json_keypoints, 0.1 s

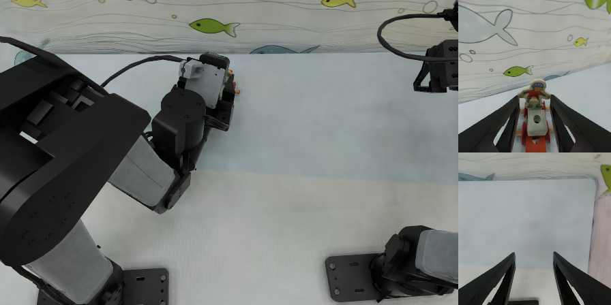R 282 -323 146, 29 -1 -96, -3 -100 0, 58. L 348 35 94, 91 -35 -20, -36 -93 -1, 49. Camera -8 50 574, 40 -5 -92, -7 -100 3
{"right": {"points": [247.3, -321.9, 261.2, 282.9, -283.9, 146.3, 280.8, -361.6, 146.2]}, "left": {"points": [238.7, 77.4, 118.2, 335.9, 3.0, 94.0, 360.8, 66.8, 94.9]}}

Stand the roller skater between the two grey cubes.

{"right": {"points": [247.3, -321.8, 261.1, 282.8, -283.4, 146.2, 280.8, -361.7, 146.1]}, "left": {"points": [238.6, 77.8, 116.9, 336.9, 7.3, 91.1, 359.1, 64.0, 92.3]}}
